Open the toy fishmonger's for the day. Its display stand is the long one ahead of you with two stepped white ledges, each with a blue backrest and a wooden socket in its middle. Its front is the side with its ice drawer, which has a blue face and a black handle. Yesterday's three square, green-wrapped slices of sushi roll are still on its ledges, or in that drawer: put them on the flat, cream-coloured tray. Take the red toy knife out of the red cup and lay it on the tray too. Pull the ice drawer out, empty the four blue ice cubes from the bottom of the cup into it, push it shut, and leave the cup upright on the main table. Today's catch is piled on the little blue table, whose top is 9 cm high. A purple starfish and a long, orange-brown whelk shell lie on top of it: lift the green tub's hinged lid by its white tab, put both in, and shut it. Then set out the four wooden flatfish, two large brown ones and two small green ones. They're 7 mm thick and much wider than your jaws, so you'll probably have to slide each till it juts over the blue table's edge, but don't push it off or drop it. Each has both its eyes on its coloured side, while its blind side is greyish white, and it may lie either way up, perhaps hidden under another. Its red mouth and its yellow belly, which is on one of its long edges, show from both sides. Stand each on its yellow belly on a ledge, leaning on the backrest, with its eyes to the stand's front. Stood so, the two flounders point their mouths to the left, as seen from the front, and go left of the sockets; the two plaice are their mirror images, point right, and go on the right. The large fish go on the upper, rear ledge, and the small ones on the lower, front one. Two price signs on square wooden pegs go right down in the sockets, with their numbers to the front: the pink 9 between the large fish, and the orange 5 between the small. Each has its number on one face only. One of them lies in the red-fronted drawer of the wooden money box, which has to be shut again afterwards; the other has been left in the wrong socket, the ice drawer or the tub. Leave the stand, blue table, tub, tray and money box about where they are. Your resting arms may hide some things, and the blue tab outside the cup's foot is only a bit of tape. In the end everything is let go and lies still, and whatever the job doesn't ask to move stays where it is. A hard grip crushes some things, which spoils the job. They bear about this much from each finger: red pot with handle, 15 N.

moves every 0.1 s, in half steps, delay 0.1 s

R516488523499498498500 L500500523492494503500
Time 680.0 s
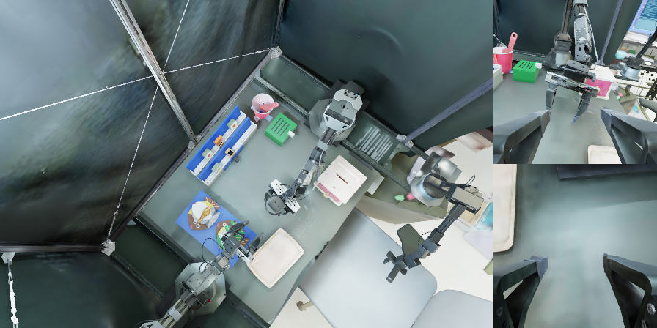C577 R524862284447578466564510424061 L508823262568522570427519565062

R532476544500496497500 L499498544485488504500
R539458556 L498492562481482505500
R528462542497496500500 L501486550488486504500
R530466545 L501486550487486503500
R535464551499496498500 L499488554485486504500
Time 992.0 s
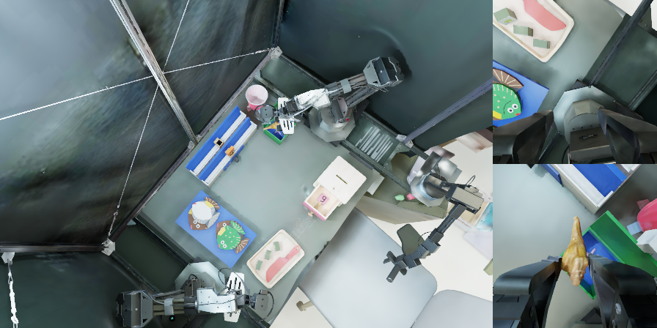C577 R531841368467594495508498400027 L487821205500600500514500599052

R537590540510516480490
R527584527508510481490
R521578517506504485490
R516576510506500488490
R513562507506498488490
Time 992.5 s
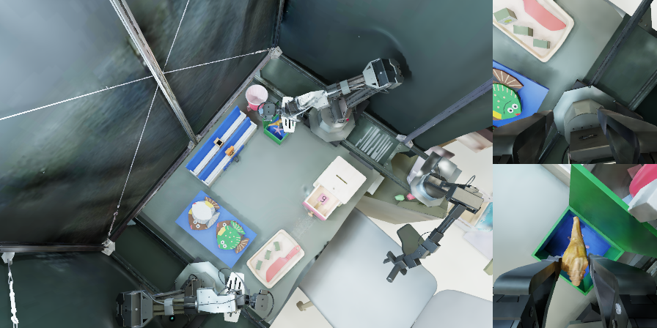C577 R535853374472596500498500400027 L487821205500600500514500599052

R513558507506498488490
R514556504503498488490
R514548504503498488490
R515546506504498489490
R515544506504498489490
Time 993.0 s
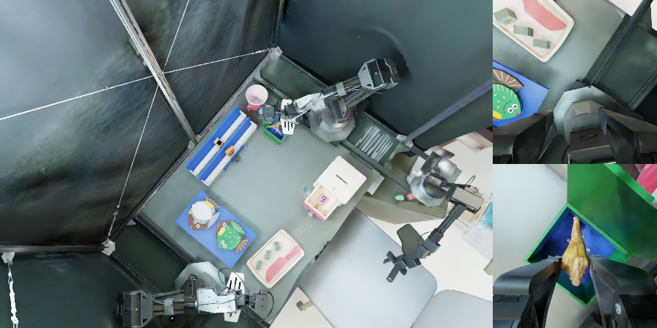C577 R535859374472596500498500400027 L487821205500600500514500599052

R515544506504498489490
R518544506504498486490
R517534502501498492490
R514522499500496497490
R514520499
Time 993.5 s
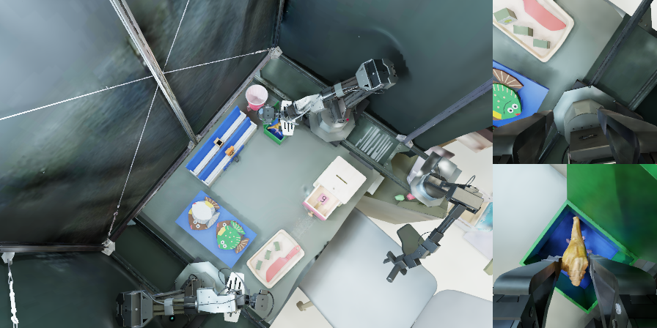C577 R535862374471596500498499400027 L487821205500600500514500599052

R514522502502496493490
R515524503503498490490
R515524503503498490490
R517526505504498489490
R517526505504498489490
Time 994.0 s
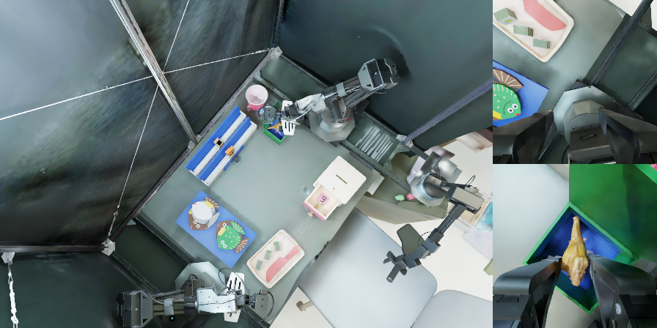C577 R535861373468595499498498400027 L487821205500600500514500599052

R515526503504496489490
R517526505504496489490
R517526505504496489490
R517528505504498489490
R515526503504498489490
R515526503504498489490
R517526505504498489490
R515526503504496489490
R515524503504496489490
R517526505504498489490
R515526503504496489490
R515526503504496489490
R515526503504496489490
R515526503504496489490
R515526503504496489490
R515526503504498489490
R515526503504496489490
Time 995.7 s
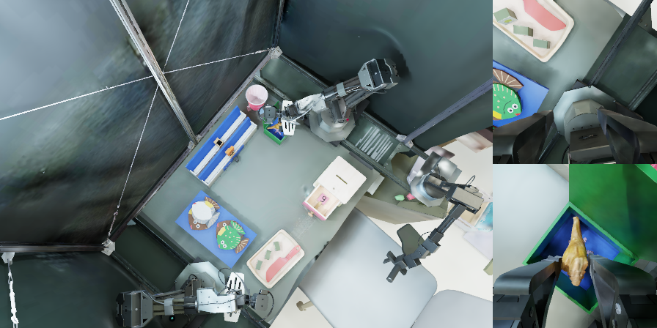C577 R535861373468595499498498400027 L487821205500600500514500599052

R512520503504496492490
R512518503504498492490
R511518504504498492490
R517526502504498492490
R522532503504498492490
R524536501503496490490
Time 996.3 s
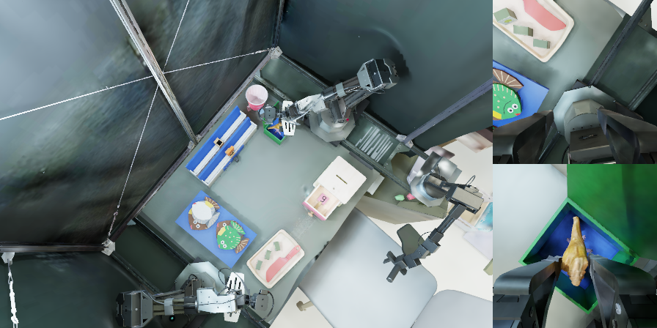C577 R536863374470595500499499400027 L487821205500600500514500599052

R520530500503496490490
R517528502503498490490
R517528502503498490490
R508518501502498493490
R503508500
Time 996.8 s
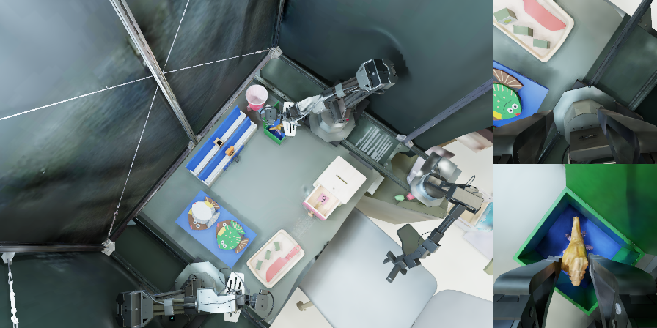C577 R537865374471596500499499400027 L487821205500600500514500599052

R503506500502498496514
R501506502502498496510
R500506500502498496507
R501508502
R500508500
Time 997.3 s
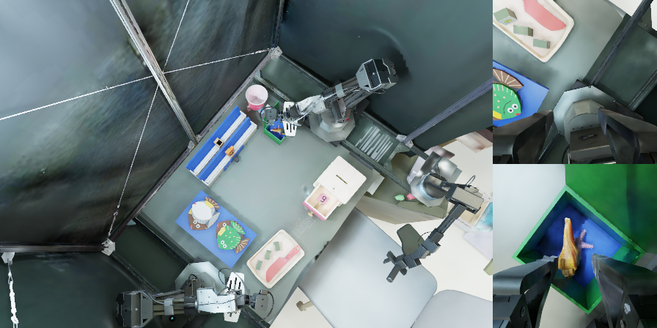C577 R538865374471596500499499400037 L487821205500600500514500599052

R500508500
R500508500
R500508500
R500508500
R500508500
R500508500
R500508500
R500508500
R500508500
R500508500
R500508500
R500508500
R500510500
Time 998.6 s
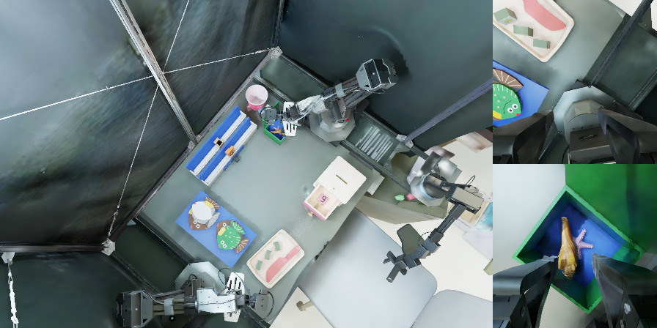C577 R538866374472596500499499400037 L487821205500600500514500599052

R500506500
R502506499
R500506500
R500506500
R500506500
R500504500
R500506500
R500506500
R502506499
R500506500
R500506500
R500504500
R500506500
R496472498
R491438495500498500500
R493420495
